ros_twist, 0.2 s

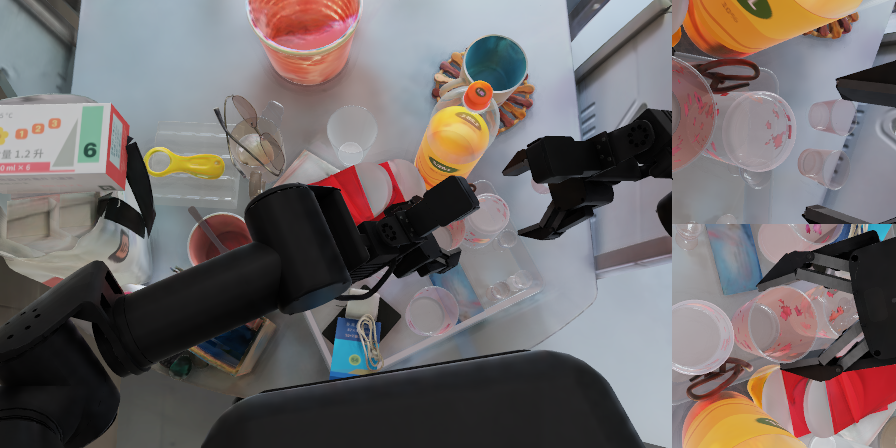R 336 -256 129, -2 50 -87, 100 3 0, 78. L 320 -150 84, 21 -61 -76, -94 -34 1, 67. Camera 159 20 898, 23 -3 -97, -14 -99 0

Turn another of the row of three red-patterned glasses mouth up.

right_twist: {linear: {x: 0.000, y: 0.000, z: 0.000}, angular: {x: 0.00, y: 0.00, z: 0.00}}
right_gripper: {position: 0.079}
left_twist: {linear: {x: -0.001, y: 0.002, z: -0.013}, angular: {x: 0.00, y: 0.00, z: 0.00}}
left_gripper: {position: 0.054}
